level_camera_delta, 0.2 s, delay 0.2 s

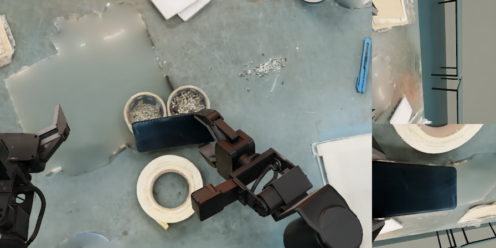R 31 866 209, -59 51 63, -9 -81 58, 78. L -271 757 234, 0 23 97, 100 0 0, 107. Camera 946, 0 97 25, 100 0 0

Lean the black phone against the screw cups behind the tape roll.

R499500502501500501460
